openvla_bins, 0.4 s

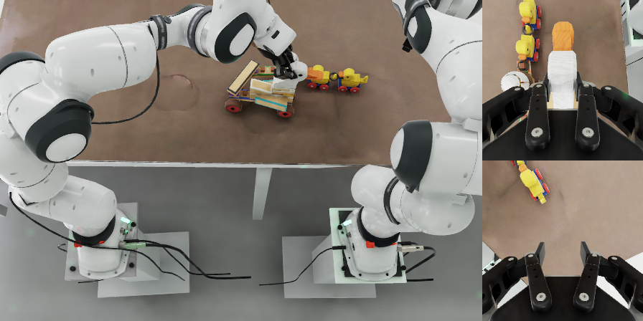R 464 -326 1130, 0 36 93, 55 -78 30, 55. L 138 -243 1116, 48 35 80, -7 93 -37, 32. Camera 1153, 0 -36 -93

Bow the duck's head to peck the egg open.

128 128 128 128 128 128 163 129 130 128 128 124 120 0
